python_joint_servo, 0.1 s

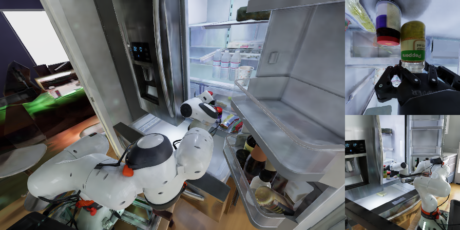R joints 81 -81 -100 -102 -146 168 64, 688 -365 404, 94 -18 -29, 17 98 -3, 70. Camera -153 -471 863, 75 34 -57, 35 -93 -9
arm.servo_j([1.412, -1.418, -1.737, -1.777, -2.553, 2.924, 1.121])
arm.gripper.move(0.070)

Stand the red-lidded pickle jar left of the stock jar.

arm.servo_j([1.446, -1.535, -1.740, -1.738, -2.627, 2.970, 1.106])
arm.gripper.move(0.030)
